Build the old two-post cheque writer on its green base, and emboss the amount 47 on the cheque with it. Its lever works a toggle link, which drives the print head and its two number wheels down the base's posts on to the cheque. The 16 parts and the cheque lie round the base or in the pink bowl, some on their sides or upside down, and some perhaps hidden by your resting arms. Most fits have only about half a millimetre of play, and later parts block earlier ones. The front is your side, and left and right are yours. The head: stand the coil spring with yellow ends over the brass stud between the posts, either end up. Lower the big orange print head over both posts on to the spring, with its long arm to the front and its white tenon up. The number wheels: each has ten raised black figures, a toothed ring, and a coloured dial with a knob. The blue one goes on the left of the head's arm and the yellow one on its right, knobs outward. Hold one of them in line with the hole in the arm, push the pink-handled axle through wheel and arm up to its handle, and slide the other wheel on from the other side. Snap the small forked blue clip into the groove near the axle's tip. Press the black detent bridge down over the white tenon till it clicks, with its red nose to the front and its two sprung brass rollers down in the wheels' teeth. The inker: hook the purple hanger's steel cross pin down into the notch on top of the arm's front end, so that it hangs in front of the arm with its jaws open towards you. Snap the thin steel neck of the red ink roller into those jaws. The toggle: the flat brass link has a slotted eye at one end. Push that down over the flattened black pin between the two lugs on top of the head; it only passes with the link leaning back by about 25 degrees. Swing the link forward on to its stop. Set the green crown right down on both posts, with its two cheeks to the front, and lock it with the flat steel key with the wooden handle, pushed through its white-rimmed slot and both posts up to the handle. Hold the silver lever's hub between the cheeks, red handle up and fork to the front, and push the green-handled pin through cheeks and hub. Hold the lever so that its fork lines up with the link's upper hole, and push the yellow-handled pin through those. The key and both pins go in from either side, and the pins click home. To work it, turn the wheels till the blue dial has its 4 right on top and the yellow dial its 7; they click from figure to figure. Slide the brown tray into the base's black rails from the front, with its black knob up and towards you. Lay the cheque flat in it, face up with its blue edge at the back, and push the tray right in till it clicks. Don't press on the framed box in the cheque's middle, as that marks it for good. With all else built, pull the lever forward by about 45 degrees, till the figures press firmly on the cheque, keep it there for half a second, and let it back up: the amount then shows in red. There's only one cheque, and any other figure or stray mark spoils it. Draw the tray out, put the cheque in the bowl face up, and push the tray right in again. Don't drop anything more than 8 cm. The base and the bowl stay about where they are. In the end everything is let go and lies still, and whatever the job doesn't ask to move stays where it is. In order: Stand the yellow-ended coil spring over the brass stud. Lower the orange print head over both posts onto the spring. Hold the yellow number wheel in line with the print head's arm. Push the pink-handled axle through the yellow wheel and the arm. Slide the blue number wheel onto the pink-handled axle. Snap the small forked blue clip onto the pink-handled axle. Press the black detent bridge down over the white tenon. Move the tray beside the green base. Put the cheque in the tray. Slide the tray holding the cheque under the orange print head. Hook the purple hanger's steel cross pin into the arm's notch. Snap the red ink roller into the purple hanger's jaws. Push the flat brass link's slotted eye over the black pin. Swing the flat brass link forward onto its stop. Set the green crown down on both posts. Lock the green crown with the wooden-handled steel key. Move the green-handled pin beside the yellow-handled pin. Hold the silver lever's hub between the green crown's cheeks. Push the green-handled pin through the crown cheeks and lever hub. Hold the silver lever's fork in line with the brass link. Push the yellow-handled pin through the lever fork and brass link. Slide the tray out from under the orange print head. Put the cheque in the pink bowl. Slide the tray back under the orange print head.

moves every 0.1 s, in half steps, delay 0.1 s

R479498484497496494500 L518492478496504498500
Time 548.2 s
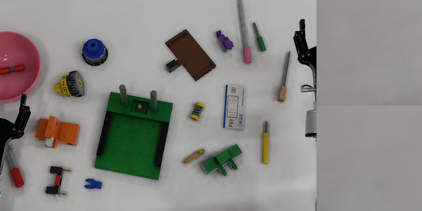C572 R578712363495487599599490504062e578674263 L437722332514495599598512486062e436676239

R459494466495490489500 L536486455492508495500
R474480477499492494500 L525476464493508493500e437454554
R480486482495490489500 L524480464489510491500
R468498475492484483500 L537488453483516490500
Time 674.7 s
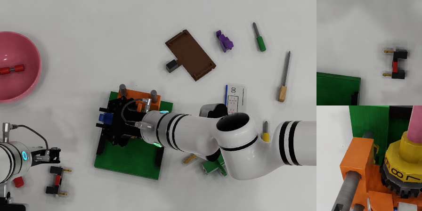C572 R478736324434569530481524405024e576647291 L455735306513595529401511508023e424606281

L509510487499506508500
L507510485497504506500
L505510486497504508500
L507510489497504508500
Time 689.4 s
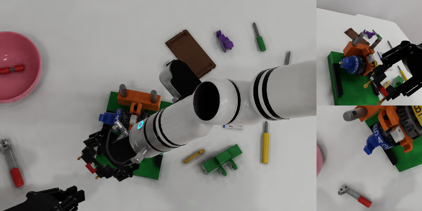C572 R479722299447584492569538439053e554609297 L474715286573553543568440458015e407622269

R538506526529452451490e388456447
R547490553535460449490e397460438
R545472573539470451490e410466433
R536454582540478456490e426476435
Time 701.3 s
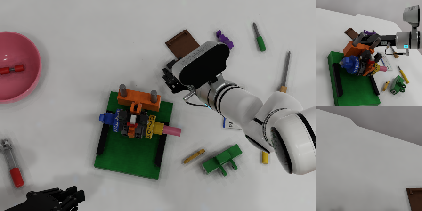C572 R513752356458571556580500560035e549643291 L474715286573553543568440458015e407622269

R492512503
R494510497500500500465
R496504496500500500465
R496502496498500500478
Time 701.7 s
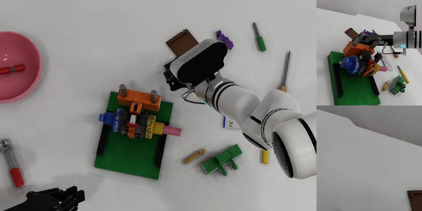C572 R512753358458571557580499560022e550645291 L474715286573553543568440458015e407622269

R498502496498500500480
R498502498500500500480
R498502498500500500480
R498502496e508500503
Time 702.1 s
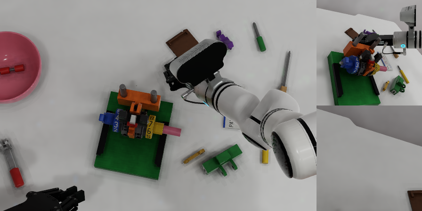C572 R512753357458571557580499560021e550645291 L474715286573553543568440458015e407622269

R498502496
hold
hold
hold
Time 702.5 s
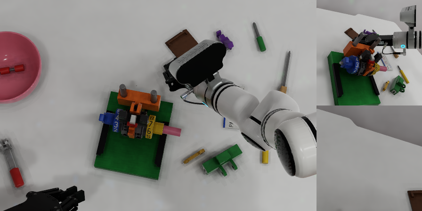C572 R512753357458571557580499560021e550644291 L474715286573553543568440458015e407622269

hold
R500476498
R498452498
R490418499502496502490
R485396493502492502490
R485386487502488500490
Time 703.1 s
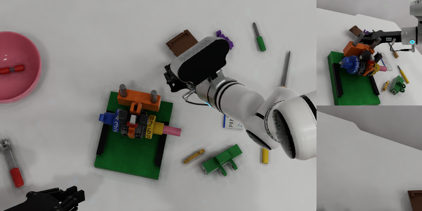C572 R512744353458573554579501561021e548632294 L474715286573553543568440458015e407622269

R481382484504486500490
R480386476504486500490
R477388470502484500490
R472418459502482500490
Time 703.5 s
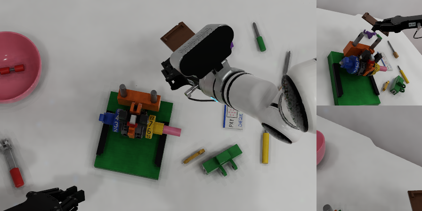C572 R510723347453573549573500568021e545611295 L474715286573553543568440458015e407622269

R470450451504482502490
R473470441502482500490
R473480441502484500490
R471488441502482502490
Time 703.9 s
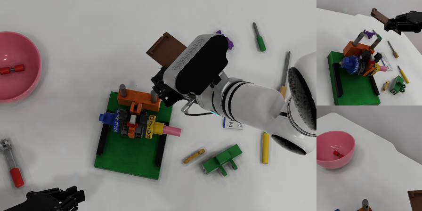C572 R505713335448573544564500577021e544601293 L474715286573553543568440458015e407622269

R472498435500482502490
R482498460500490500490
R480498460500490500490
R475496447502484500490
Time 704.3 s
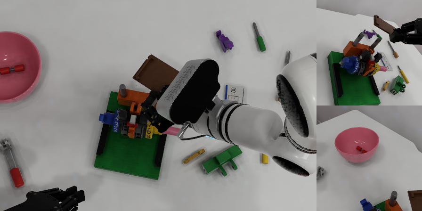C572 R501713324443573538556500583021e541600291 L474715286573553543568440458015e407622269

R470500431500480502490
R482498460500488502490
R482500460500490500490
R475498445502484500490
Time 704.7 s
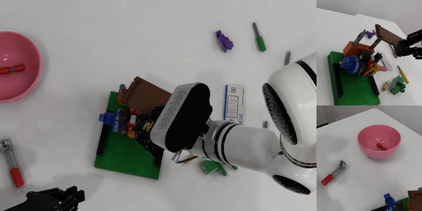C572 R497713314440573532547501588021e538601290 L474715286573553543568440458015e407622269

R471500429500480502490
R484500460500490502490
R483516464500490500490
R480528454502486500490
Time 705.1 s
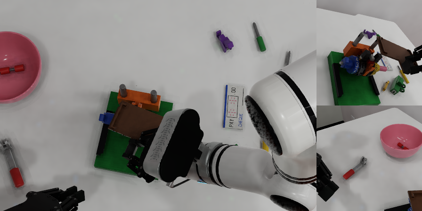C572 R493714303436573526538501592021e535603289 L474715286573553543568440458015e407622269

R478536440500484502490
R484550456500488502490
R487562469500490502490
R491568471500492500490
